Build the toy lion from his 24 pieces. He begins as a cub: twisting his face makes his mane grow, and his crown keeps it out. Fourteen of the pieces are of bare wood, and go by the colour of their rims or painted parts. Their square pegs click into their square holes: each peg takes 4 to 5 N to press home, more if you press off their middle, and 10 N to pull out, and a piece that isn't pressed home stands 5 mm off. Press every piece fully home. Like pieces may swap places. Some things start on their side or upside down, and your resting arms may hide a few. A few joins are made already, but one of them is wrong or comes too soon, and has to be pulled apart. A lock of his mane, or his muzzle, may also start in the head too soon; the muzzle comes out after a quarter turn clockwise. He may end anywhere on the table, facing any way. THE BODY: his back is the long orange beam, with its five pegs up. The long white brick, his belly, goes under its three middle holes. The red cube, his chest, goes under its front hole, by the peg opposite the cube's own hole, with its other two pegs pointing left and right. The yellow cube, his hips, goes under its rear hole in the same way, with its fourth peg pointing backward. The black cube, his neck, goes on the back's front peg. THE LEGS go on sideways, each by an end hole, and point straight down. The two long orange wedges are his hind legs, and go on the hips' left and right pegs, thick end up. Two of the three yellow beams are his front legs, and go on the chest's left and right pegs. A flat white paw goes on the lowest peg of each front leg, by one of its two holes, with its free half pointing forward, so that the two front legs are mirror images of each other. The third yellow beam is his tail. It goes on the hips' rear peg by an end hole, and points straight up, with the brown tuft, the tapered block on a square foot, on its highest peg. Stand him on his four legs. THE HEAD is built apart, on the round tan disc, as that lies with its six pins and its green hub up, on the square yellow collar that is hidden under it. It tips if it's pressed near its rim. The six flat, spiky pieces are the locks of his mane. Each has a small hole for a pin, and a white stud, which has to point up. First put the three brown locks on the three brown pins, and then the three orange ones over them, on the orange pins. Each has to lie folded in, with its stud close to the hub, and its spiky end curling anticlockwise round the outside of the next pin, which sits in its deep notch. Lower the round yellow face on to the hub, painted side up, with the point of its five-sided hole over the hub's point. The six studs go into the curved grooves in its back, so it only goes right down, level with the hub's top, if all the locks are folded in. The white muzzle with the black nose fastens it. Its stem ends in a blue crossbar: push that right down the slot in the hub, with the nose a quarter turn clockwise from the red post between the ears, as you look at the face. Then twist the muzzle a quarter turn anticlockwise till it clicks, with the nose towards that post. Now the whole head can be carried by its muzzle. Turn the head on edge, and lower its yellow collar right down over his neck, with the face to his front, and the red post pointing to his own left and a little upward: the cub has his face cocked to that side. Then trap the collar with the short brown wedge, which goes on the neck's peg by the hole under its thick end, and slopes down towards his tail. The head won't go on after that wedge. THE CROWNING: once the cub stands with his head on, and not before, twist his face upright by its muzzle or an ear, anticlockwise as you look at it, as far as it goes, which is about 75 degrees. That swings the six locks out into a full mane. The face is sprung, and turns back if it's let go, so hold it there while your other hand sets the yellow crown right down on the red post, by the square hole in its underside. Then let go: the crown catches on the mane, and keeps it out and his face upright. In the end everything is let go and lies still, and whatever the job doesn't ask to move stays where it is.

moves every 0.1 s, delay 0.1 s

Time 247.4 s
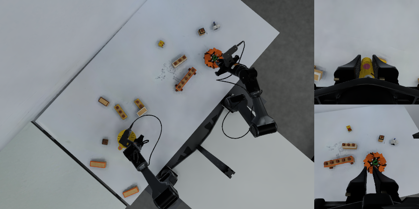C587 R577796323465584542578501563015 L470821205502600504455505411025

L518496520500497502490
L522496521500497502490
L528496525500497502490
L519496518
L520496516
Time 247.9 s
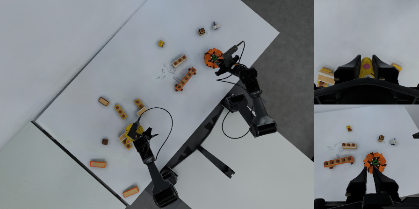C587 R577796323465584542578501563015 L481821215502600504458504409025

L525496517500498502490
L532496520500497502490
L522496515501498502490
L523495512501498502490
L528495511501498502490
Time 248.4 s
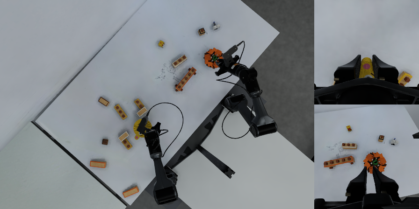C587 R577796323465584542578501563015 L493821221501600504460504408025

L535495514501497502490
L524496511501497502490
L524498509501497502490
L528501508501498502490
L531501508501498502490
